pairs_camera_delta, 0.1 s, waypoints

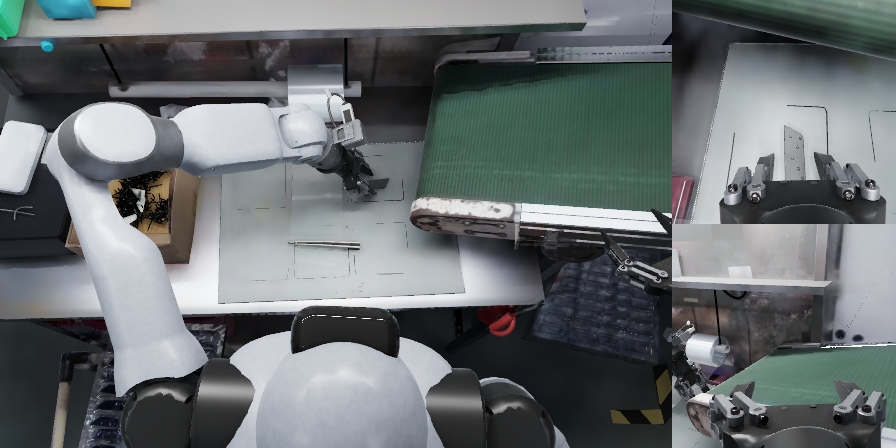R 448 -3 854, -36 -74 57, 92 -36 12, 90. L 78 -88 1213, 49 24 84, 14 93 -34, 45. Camera 1116, 1 -35 -94

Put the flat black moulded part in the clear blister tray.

L: position x=+1 y=+0 z=+0 rotation rx=-0.1 ry=-0.1 rz=+0.2 grip=+1
